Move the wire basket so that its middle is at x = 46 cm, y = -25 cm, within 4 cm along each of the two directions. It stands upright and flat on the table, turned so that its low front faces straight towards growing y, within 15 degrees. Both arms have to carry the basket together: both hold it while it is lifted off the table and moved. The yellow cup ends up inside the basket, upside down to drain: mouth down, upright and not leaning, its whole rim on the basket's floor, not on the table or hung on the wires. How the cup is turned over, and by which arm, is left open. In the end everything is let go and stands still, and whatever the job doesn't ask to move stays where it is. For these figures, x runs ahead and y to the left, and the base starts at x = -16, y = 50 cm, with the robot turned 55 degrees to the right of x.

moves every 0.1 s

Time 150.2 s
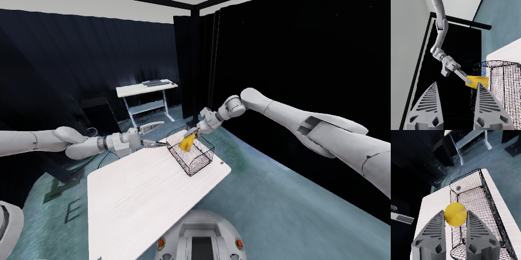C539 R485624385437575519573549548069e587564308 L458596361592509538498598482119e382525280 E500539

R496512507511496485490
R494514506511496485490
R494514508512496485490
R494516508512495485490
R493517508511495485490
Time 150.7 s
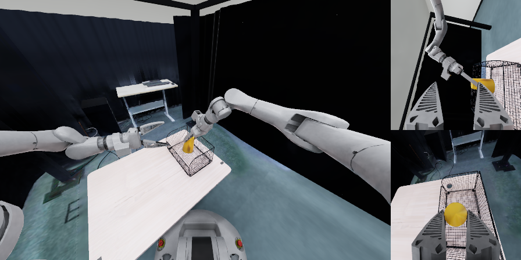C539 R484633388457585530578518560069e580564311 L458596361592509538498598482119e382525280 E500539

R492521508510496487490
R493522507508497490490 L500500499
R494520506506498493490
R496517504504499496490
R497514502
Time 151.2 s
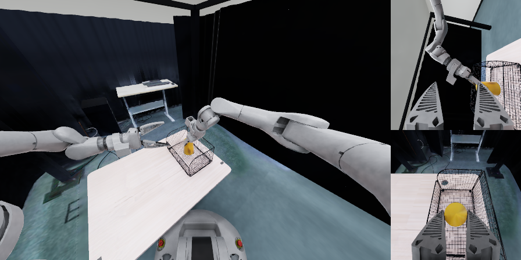C539 R482643390468587538577501564069e573566312 L458596361592509538498598482119e381525280 E500539

R498513502
R498511501
R498509501
R498507501
R498507501
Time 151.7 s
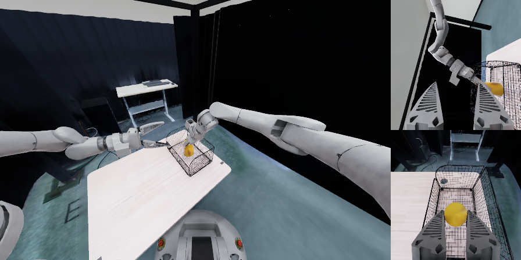C539 R482647391468587538577501564069e572567311 L458596361592509538498598482119e381525280 E500539

R499507502
R499507501
R499505501
R498503501
R499502501
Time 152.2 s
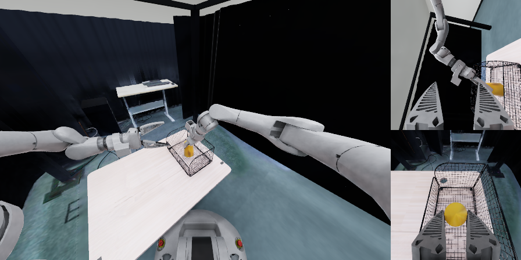C539 R482649391468587538577501563069e572568310 L458596361592509538498598482119e381525280 E500539

hold
hold
hold
hold
hold
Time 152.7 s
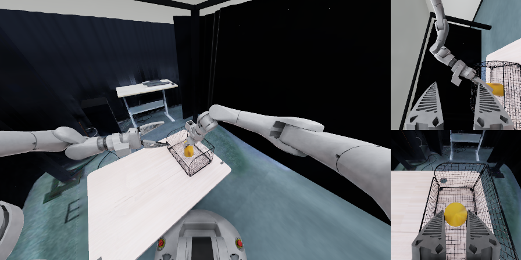C539 R482649391468587538577500564069e572568310 L458596361592509538498598482119e381525280 E500539

hold
R499502500
R499504500
R500506500
R500506500
R500506500
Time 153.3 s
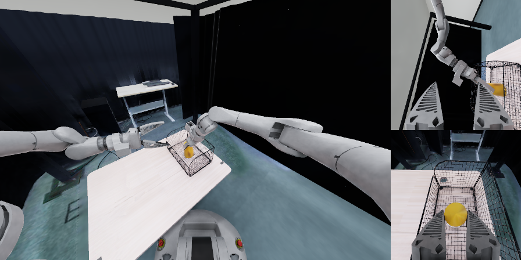C539 R482651391468587538577500564069e571569310 L458596361592509538498598482119e381525280 E500539

R500506500
R500506500
R500506500
R500506500
R500506500
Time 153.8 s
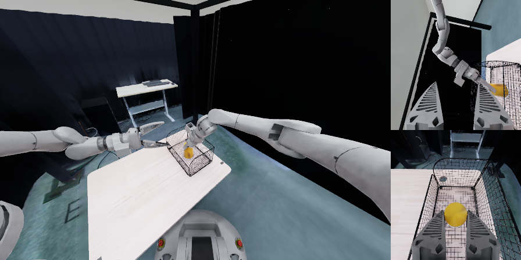C539 R481654392468586539577500564069e571570309 L458596361592509538498598482119e381525280 E500539

R501507499
R500500500
R500500500500500500490
R501500499
hold
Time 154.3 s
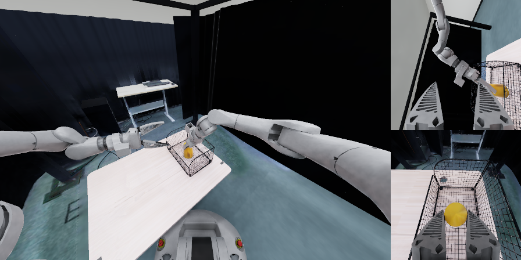C539 R481653392467586539577500564069e571570309 L458595361592509538498598482119e381525280 E500539

R502500501500500500533
R501500501500500500533
R501500501500500500527
R501500501500500500505
hold
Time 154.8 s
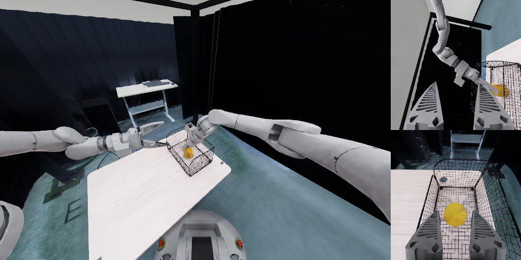C539 R481654392467586539577501564099e571570309 L458595361592509538498598482119e381525280 E500539

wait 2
R503493497
R506485493
R509476489
R511472487
R512472487
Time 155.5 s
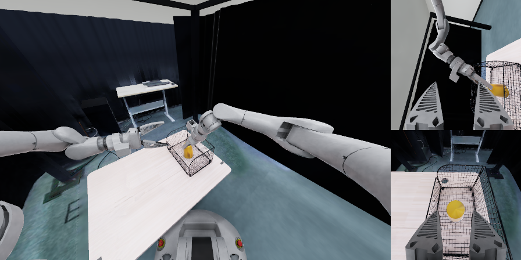C539 R484644387467586539577501564099e577568309 L458595361592509538498598482119e381525280 E500539

R512472488
R510477490
R508482492
R505490496
R502496499
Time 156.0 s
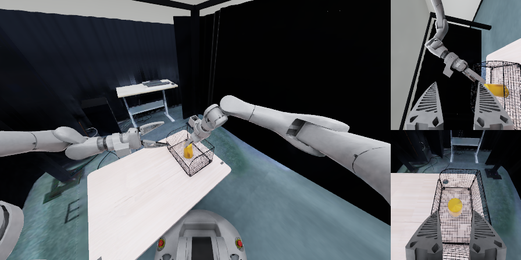C539 R488636384467586539577500564099e582566309 L458595361592509538498598482119e381525280 E500539

hold
hold
hold
hold
hold
hold
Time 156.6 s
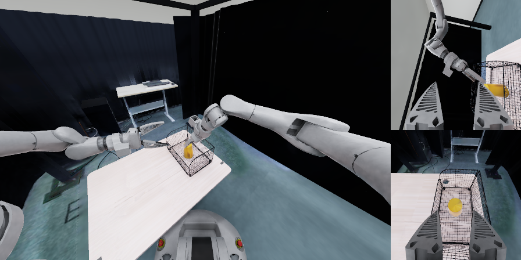C539 R488635384467586539577500564099e582566309 L458595361592509538498598482119e381525280 E500539

hold
hold
hold
hold
hold
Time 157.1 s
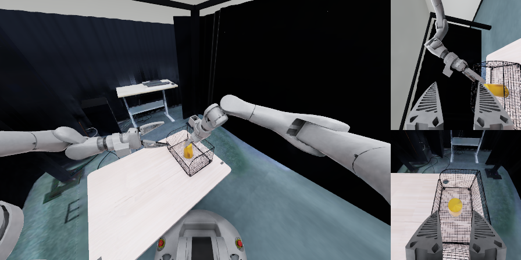C539 R488635384467586539577500564099e582566309 L458595361592509538498598482119e381525280 E500539

hold
hold
hold
hold
hold
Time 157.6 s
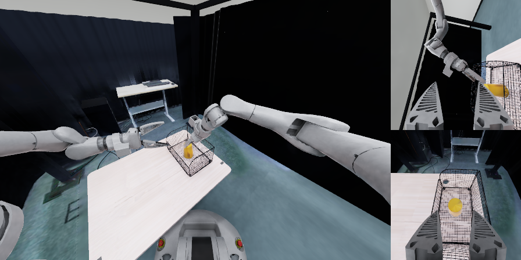C539 R488635384467586539577500564099e582566309 L458595361592509538498598482119e381525280 E500539

done
